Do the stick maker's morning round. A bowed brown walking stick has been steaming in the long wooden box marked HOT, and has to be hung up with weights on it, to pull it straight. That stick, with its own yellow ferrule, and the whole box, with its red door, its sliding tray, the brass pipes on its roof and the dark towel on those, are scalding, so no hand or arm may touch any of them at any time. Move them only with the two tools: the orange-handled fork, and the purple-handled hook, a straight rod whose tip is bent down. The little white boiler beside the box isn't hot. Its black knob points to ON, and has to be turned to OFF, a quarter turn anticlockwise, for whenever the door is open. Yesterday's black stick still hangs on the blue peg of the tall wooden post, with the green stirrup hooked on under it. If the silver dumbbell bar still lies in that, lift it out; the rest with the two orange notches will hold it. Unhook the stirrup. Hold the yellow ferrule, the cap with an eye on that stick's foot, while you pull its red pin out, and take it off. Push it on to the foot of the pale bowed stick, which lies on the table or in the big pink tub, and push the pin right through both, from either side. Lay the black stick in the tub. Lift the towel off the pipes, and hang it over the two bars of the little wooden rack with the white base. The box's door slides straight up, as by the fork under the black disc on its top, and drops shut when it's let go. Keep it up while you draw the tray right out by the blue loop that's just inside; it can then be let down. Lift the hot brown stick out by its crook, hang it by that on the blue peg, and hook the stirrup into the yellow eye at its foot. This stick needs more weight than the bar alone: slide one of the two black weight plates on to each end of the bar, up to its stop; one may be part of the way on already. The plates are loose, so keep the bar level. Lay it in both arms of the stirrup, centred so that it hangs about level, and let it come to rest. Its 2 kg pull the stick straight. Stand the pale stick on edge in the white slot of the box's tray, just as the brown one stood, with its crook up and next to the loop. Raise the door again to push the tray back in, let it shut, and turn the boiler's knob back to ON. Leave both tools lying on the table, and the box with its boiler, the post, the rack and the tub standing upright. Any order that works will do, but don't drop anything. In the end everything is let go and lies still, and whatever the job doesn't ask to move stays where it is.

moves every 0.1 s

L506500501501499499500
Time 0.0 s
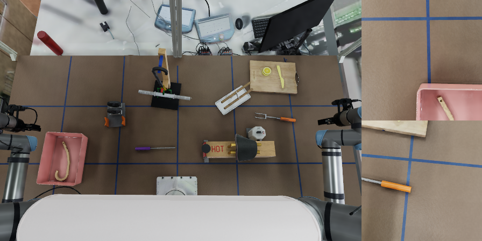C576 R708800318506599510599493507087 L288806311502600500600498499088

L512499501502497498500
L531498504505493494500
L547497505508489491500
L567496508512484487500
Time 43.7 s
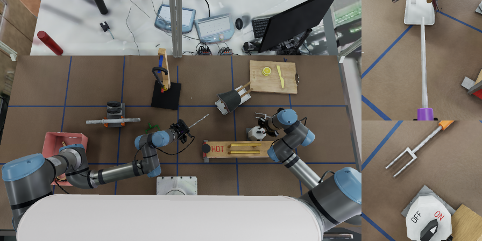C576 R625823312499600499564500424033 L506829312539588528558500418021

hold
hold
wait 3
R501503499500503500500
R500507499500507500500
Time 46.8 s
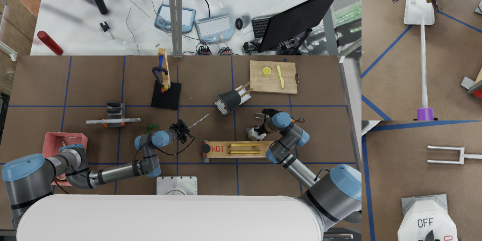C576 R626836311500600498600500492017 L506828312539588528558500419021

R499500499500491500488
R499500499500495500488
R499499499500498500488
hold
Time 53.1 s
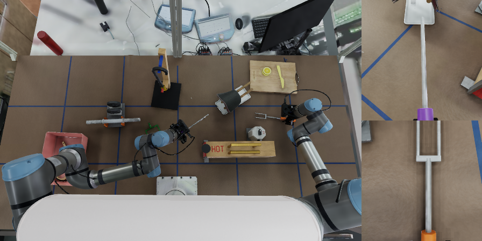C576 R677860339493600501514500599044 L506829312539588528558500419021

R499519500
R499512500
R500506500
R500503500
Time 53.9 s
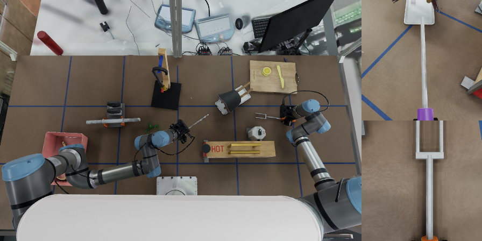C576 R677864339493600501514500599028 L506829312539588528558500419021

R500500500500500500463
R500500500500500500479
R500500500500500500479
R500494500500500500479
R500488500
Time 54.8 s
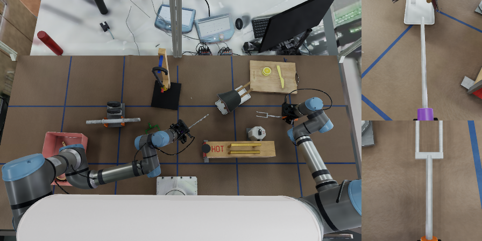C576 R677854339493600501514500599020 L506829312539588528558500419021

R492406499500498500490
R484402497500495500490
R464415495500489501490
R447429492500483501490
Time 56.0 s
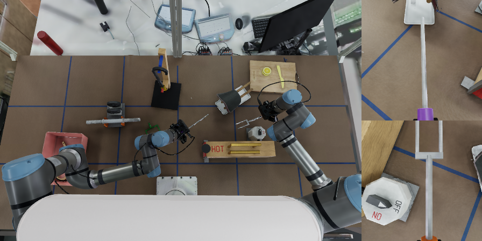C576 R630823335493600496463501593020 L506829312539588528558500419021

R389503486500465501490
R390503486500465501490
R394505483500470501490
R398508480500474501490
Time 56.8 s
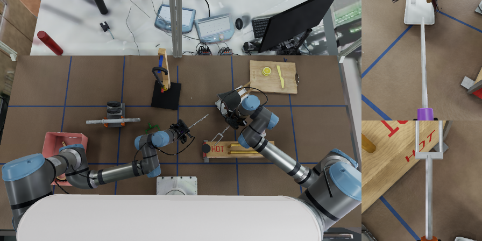C576 R581828326494600493427500569020 L506829312539588528558500419021

R468507486
R481504491
R490502495
R495500497
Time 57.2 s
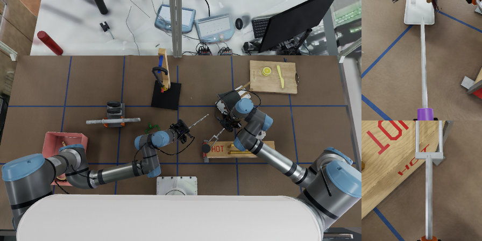C576 R575829323494600493427500568020 L506829312539588528558500419021

R497500499
hold
hold
hold
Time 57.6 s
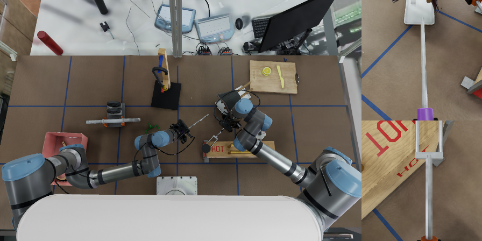C576 R574829323494600493427500568020 L506829312539588528558500419021

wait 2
R496500495 L496501498500503500490
R492500490 L491502496500505500490
R483501480 L477505489500510500490
R475501471 L465507482500514499490
R474502469 L447511473500521499490
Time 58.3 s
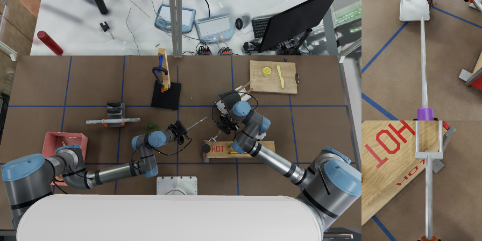C576 R570829319494600493427500568020 L501830310541588525552500415021

R475502470 L432515465500527499490
R481500477 L421517459500532499490
R487498484 L414518455500534499490
R492492490 L420519457501533499490
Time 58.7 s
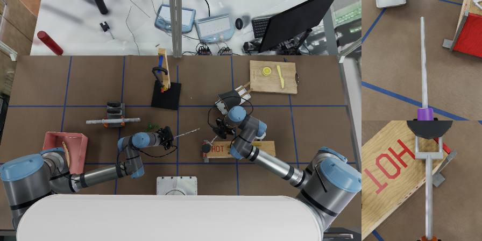C576 R565829313494600493427500568020 L484834301546587514530499404021

R496485495 L428518459501531499490
R498472497 L451521464501525498490
R499460499 L471523468500521498490
R500445501 L500528474500514497490
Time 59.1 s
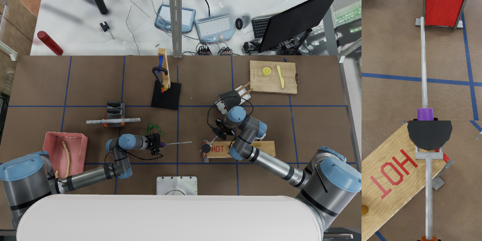C576 R564824312494600493427501568020 L471839292550587504508500400021

R501434501 L522534477500510497490
R501428501 L539536481500506497490
R501425501 L550536484500503496490
R501436501 L546531488500502497490
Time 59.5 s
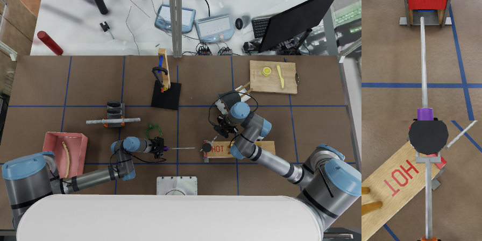C576 R564807312494600493427501568020 L478847287552585500501500400021

R501448501 L539525490
R501465501 L526516493
R501479501 L516510496
R501488501 L509505498
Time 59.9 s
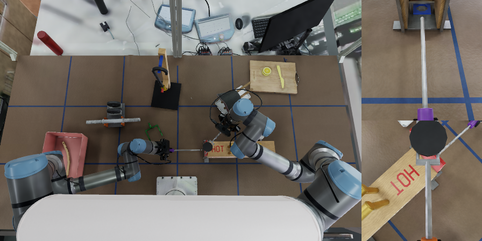C576 R564798312494600493427501568020 L485852286553585500500499400021

R501494501 L505503499
R501497501 L503501499
R501498501
hold
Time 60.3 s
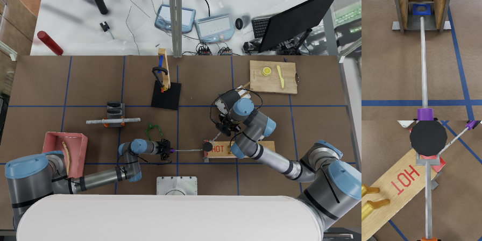C576 R564797312494600493427500568020 L486852285553585500500499400021

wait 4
L505499501
R499500500 L511498501
R499498500 L526496501500500502490
R499497500 L538495501500500503490
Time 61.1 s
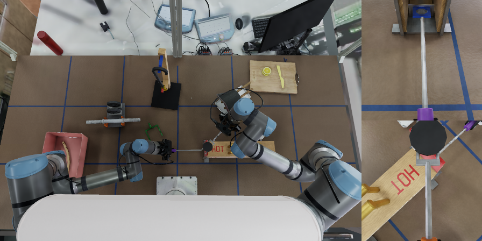C576 R564796312494600493427500568020 L489852285553585500500499400021

R500495500 L545494500500500504490
R500494500 L548493500500500504490
R500493500 L539495500500500503490
R500492500 L530497500
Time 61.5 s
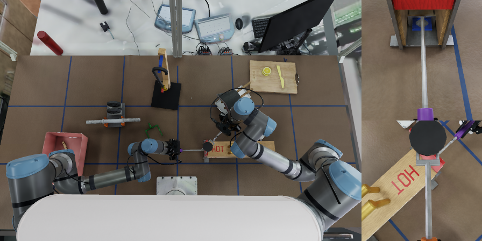C576 R564795312494600493427500568020 L499850285551586500501499400021

R500492499 L519502500
R500492499 L511507500
R500492500 L506513500
R500492500 L503517500
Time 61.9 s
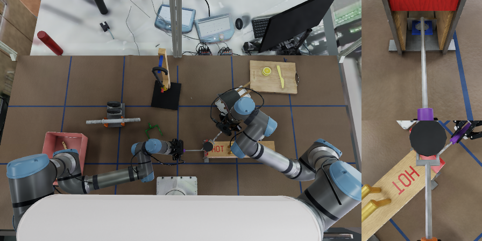C576 R564793312494600493427500568020 L503852285550587500501499400021

R500492500 L502514500
R500492500 L501510500
R500492500 L500506500
R500493500 L500503500
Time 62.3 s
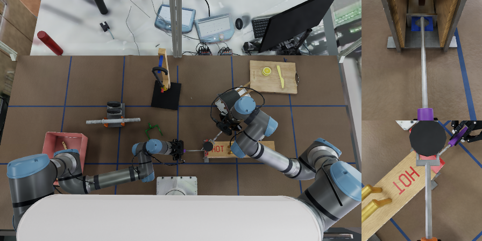C576 R564791312494600493427500568020 L503855285550587500501499400021

R500494500
R500495500
R500497500
R500498500
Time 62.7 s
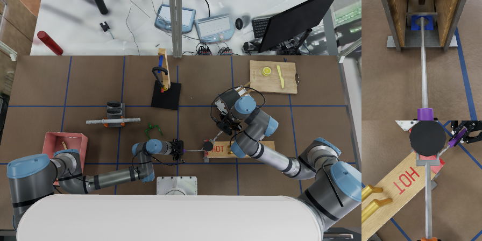C576 R564790312494600493427500568020 L503855285550587500500499400021

hold
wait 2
L495499500
L489499500
L478500500
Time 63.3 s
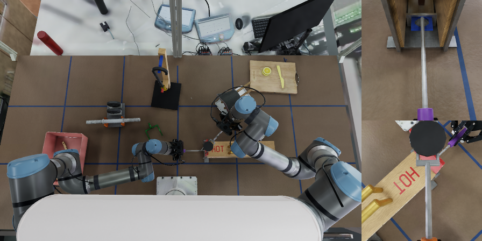C576 R564790312494600493427500568020 L502855285550587500500499400021

L469501500
L453500500
L440501500
L428501500
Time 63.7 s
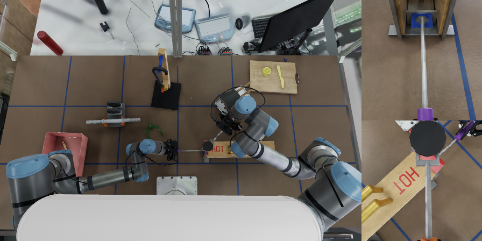C576 R564790312494600493427500568020 L493855285550587500501499400021

L419501500
L415500500
L412500499
L411500499
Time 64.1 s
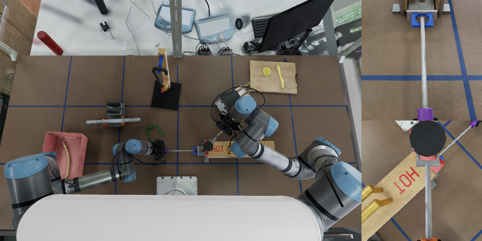C576 R564790312494600493427500568020 L473855285550587500501499400021

L411500499
L410500499
L410500499
L410500499
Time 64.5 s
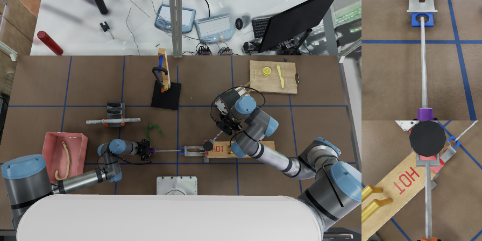C576 R564790312494600493427500568020 L452855285550587500501499400021

L410499499
L410499499
L410499498
L413500498
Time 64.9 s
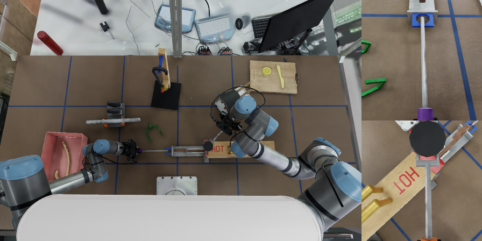C576 R564790312494600493427500568020 L431855285550587500501499400021

L415500498
L426501499
L436501499
L449501499
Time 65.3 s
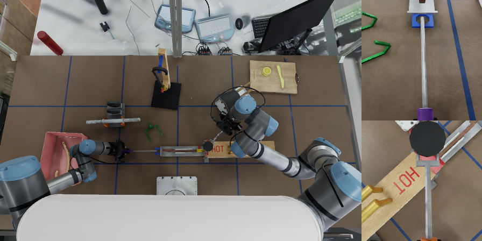C576 R564790312494600493427500568020 L413855285550587500500499400021

L459501499
L472501499
L482502499
L489502500
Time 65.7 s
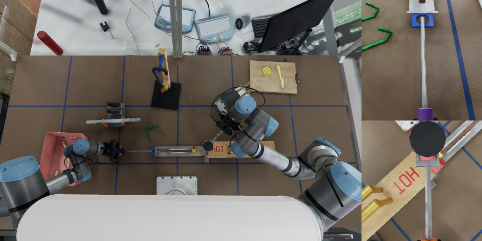C576 R564790312494600493427500568020 L406855285550587500500500400021

L493502500
L495501500
L496501500
L497501500
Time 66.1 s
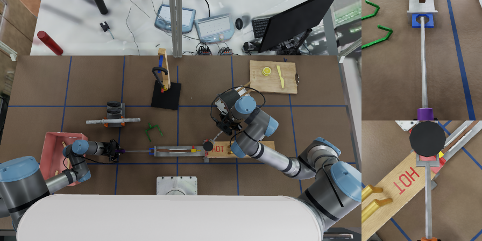C576 R564790312494600493427500568020 L405855285550587500500500400021

L498501500
hold
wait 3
R500506500 L503500500
R500512500 L506500500
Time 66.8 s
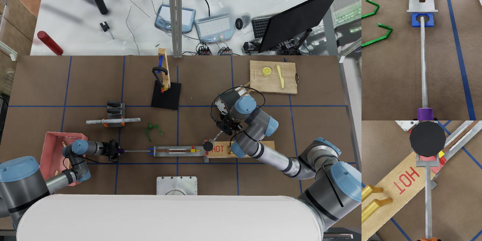C576 R564790312494600493427500568020 L404855285550587500500499400021

R500527500 L507499500
R500541499 L507497500
R500553499 L507488500
R500560499 L506480500
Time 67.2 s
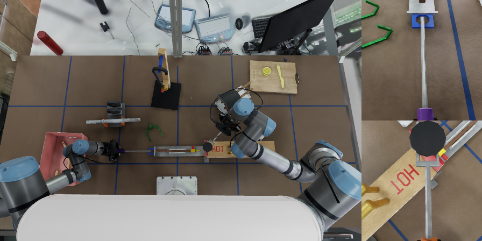C576 R564799313494600493427500568020 L405854285550587500500499400021

R499563499 L504477499
R499563499 L502477499
R499555499 L504482496
R500546499 L505486493
